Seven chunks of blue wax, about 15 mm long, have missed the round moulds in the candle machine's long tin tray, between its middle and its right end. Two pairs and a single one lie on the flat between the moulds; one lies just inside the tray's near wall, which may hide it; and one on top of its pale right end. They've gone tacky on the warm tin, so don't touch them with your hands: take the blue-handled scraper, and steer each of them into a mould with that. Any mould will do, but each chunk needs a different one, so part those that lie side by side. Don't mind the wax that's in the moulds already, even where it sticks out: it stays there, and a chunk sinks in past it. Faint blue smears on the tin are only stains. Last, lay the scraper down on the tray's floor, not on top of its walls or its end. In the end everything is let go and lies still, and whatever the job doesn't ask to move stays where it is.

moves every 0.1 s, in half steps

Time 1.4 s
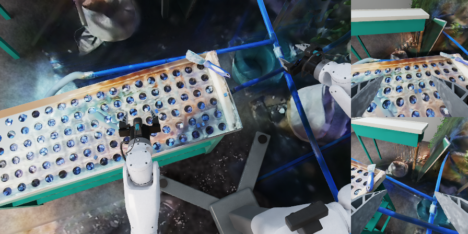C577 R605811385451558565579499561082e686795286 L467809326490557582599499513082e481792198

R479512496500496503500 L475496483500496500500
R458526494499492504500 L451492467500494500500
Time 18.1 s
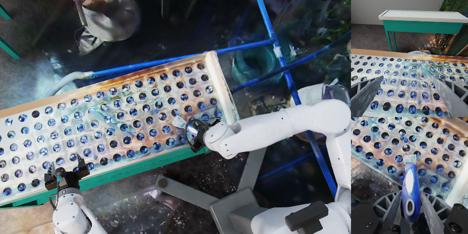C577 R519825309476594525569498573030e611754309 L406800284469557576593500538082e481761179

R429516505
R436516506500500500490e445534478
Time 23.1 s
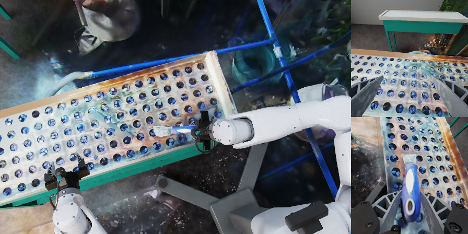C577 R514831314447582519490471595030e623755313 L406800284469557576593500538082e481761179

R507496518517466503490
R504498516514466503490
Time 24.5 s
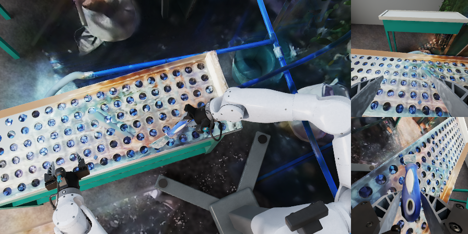C577 R506830320435576492427442538030e616748309 L406800284469557576593500538082e481761179

R484502498508480500490e484516498
R484500496504482501490
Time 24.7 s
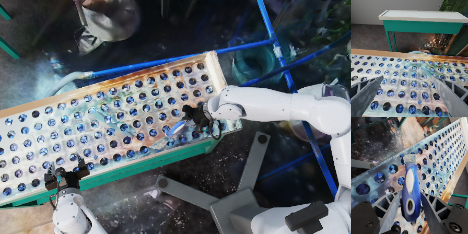C577 R505830319436576489425441531030e615750309 L406800284469557576593500538082e481761179

R483498497506482503490
R484500498507484501490
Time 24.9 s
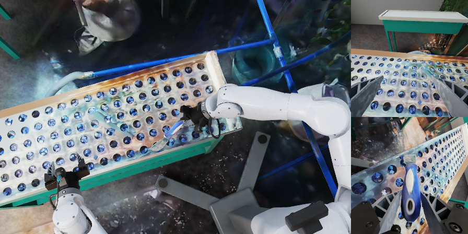C577 R503829319436576487424440524030e613751309 L406800284469557576593500538082e481761179

R486500497506484500490
R489502497503490500490
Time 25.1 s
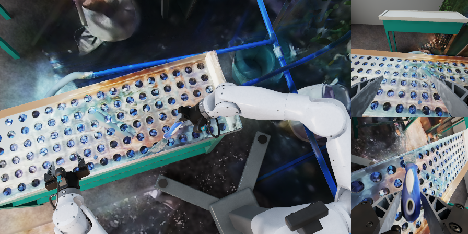C577 R502829319437576485423440520030e611751308 L406800284469557576593500538082e481761179

R494502500
hold
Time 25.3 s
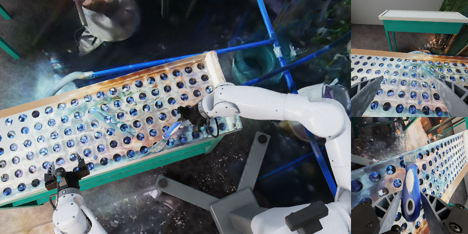C577 R501829319437576485423440519030e610751308 L406800284469557576593500538082e481761179

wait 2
R504514496
R506524492499502499490
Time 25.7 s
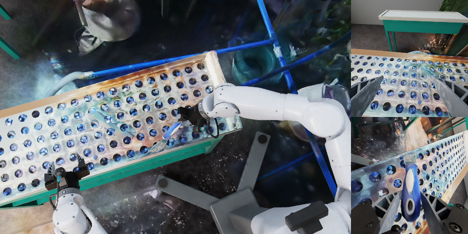C577 R501831318437576485422440519030e610752308 L406800284469557576593500538082e481761179

R506528492
R503524497
